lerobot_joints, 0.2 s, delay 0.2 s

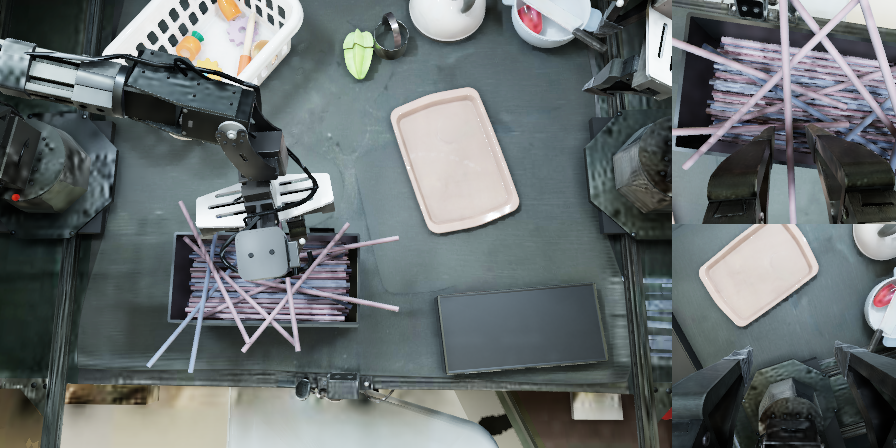R joints -20 -44 29 2 84 -3, 54 -279 279, 10 34 -94, 96 -27 0, 62. L joints -8 5 9 -28 69 79, -144 78 170, -46 -9 -89, -19 98 0, 22. Camera -250 -8 838, 21 3 -98, 1 -100 -3
{"right_j1.pos": -19.9, "right_j2.pos": -44.2, "right_j3.pos": 28.7, "right_j4.pos": 1.8, "right_j5.pos": 84.0, "right_j6.pos": -2.6, "right_grip.pos": 100, "left_j1.pos": -7.6, "left_j2.pos": 5.0, "left_j3.pos": 8.9, "left_j4.pos": -28.3, "left_j5.pos": 68.7, "left_j6.pos": 79.1, "left_grip.pos": 36}

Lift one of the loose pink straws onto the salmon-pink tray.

{"right_j1.pos": -19.9, "right_j2.pos": -44.2, "right_j3.pos": 28.7, "right_j4.pos": 1.8, "right_j5.pos": 84.0, "right_j6.pos": -2.6, "right_grip.pos": 100, "left_j1.pos": -7.8, "left_j2.pos": 4.6, "left_j3.pos": 9.2, "left_j4.pos": -28.2, "left_j5.pos": 68.7, "left_j6.pos": 78.8, "left_grip.pos": 0}
